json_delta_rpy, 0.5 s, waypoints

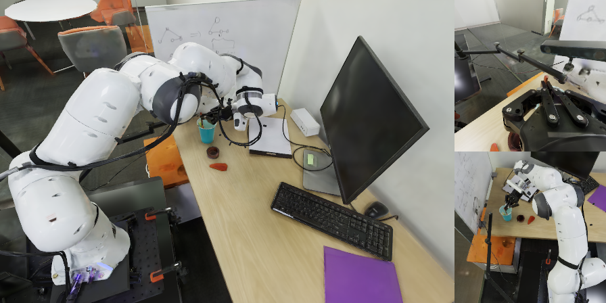R 435 442 169, -73 52 -44, 59 81 -3, 7. Camera 265 -341 821, 24 62 -74, 95 -31 4

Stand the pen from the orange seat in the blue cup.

{"arm": {"position": {"x": 11.1, "y": -0.3, "z": -34.5}, "rotation": {"roll": 0.4, "pitch": -1.8, "yaw": 0.9}, "grip": 0.00}}
